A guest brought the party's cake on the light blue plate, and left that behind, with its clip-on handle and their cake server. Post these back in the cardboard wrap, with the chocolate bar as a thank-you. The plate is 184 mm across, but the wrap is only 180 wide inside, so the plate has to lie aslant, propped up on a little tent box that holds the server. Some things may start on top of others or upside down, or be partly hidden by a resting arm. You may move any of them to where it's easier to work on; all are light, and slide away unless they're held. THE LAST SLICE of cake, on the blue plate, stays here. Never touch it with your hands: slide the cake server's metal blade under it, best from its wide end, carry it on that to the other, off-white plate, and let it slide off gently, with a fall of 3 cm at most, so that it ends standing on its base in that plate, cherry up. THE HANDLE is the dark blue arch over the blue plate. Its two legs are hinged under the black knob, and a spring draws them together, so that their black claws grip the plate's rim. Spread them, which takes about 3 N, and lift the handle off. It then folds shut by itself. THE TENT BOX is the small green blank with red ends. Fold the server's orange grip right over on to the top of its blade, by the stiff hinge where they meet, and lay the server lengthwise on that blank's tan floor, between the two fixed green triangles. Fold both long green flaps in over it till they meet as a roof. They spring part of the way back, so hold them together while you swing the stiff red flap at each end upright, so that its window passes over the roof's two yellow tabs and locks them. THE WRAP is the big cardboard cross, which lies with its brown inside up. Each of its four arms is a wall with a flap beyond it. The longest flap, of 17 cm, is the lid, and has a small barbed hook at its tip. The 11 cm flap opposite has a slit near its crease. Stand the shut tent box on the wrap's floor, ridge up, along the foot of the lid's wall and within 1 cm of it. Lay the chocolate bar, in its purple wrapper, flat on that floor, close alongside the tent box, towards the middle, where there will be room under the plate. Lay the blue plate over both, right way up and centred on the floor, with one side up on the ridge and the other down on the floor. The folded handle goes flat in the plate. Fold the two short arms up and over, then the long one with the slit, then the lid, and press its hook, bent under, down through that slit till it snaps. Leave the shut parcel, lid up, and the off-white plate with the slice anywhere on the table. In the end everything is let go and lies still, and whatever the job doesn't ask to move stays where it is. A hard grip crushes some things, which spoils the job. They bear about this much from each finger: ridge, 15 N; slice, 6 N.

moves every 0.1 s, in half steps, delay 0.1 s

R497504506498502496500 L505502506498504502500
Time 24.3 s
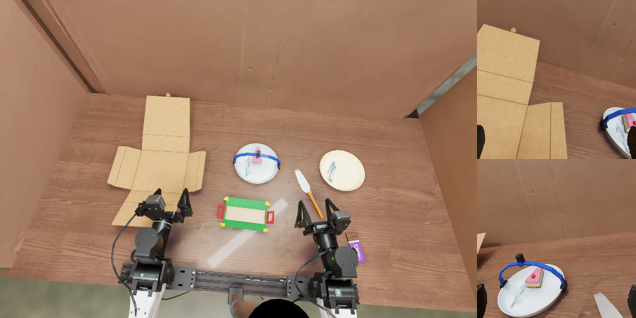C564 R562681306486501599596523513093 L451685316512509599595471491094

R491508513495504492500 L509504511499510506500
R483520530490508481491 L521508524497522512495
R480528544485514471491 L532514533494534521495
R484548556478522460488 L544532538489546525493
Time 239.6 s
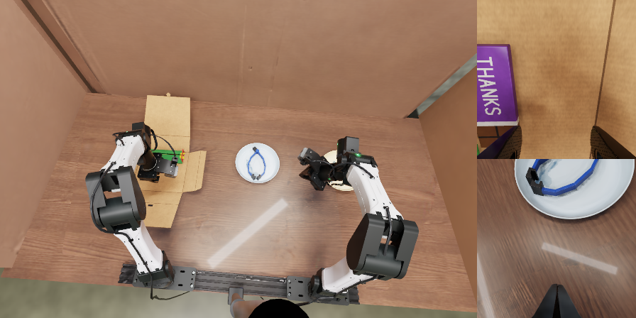C564 R560702334448582525553508585000 L426719340502600494496494400046

L559442526503462494500
L571458529501452490500
L581474528497446486500
L587488527492442485500
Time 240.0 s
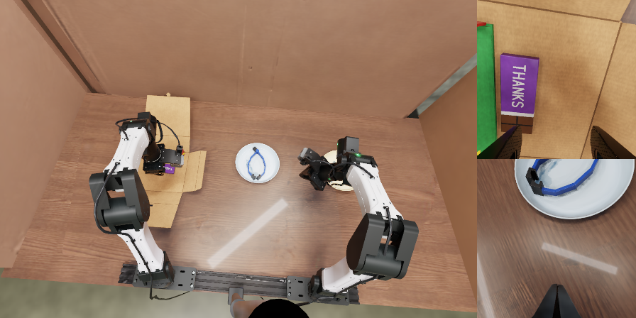C564 R560702334448582525553508585000 L433711344503600495511495401046

L591498525490440483500
L591496525488440483500
L593492525488440483500
L593492527490438483495
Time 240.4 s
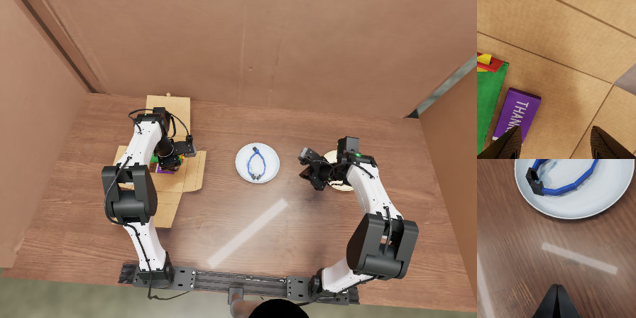C564 R560702334448582525553508585000 L445711347510599491536488407046

L593494523488438483495
L593492521486440483495
L595492520486440483500
L595492522486440483500
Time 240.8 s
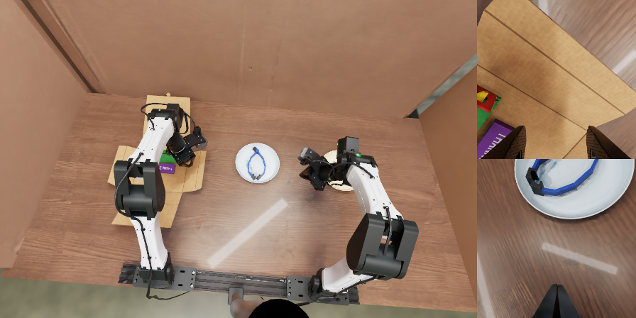C564 R560702334448582525553508585000 L458711351518598491559482421040

L595492522486440483500
L595492522486440483500
L595492522486440481500
L595490524486440481500
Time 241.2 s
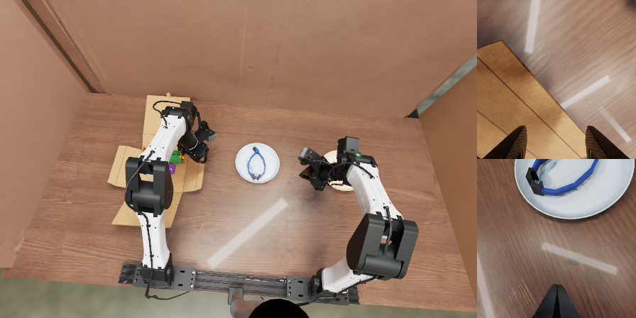C564 R560702334448582525553508585000 L470711354526596491576474441039

L595490526486440481500
L595490526486440481494
L595490524484442482494
L589494521484442482500
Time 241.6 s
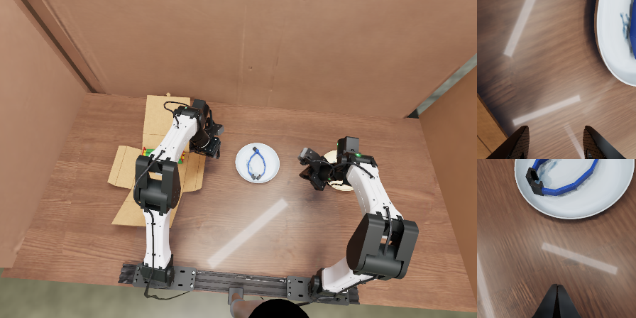C564 R560702334448582525553508585000 L483711358534594494588466465035

L582498520484442484500
L559498510485458488500
L546512501487472491500
L538522502491484493500
